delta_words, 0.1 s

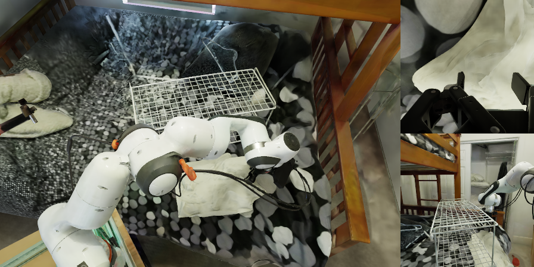R 214 1024 517, -25 96 13, -52 -2 -85, 61. Camera 1146, 0 81 59, 100 0 0

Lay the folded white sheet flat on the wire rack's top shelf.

R right 6 down 24 away 6 tipaway 1 cw 1 tipright 1 close 1
